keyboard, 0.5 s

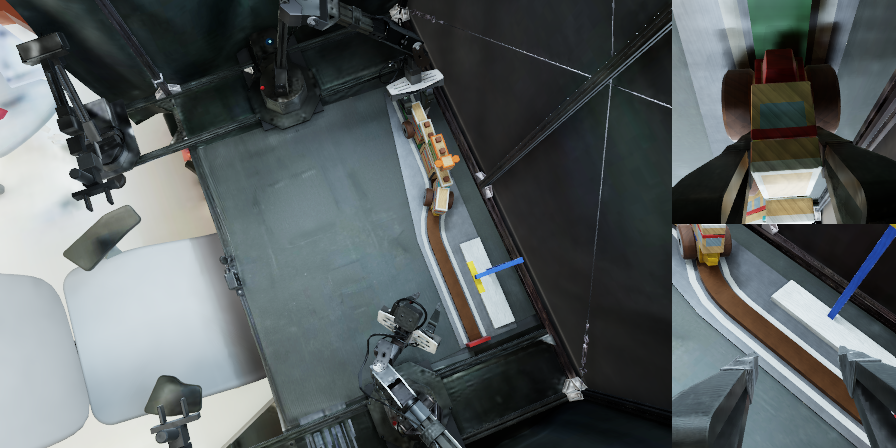R 226 1173 46, 58 41 71, 82 -29 -50, 46. L 237 1280 567, 17 87 -47, 94 0 35, 31. Camera 1349, 1 98 20, 100 -1 0

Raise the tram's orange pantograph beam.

L> d21 s56 x31
